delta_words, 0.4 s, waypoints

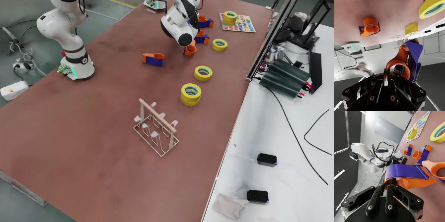R 112 586 1161, 0 19 98, 38 91 -17, 10. L 109 622 1195, -42 2 -91, 89 -20 -42, 7. Camera 873, 5 80 60, 100 -6 0

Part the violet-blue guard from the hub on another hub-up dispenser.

R left 1 away 1 tipaway 0 open 32 L away 1 tipaway 0 close 7
